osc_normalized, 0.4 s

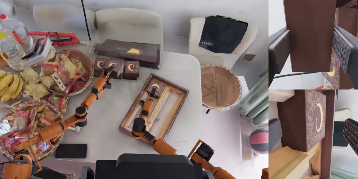R 591 -67 62, 87 -28 -41, 37 -19 91, 71. L 674 172 161, 87 -37 -32, -32 7 -95, 42. Camera -38 48 1364, 45 0 -89, 2 -100 2

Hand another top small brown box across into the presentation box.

[0.000, 0.000, 0.000, 0.000, 0.000, 0.000, -1.00, -0.826, -0.513, 0.185, -0.201, 0.151, -0.655, -0.08]
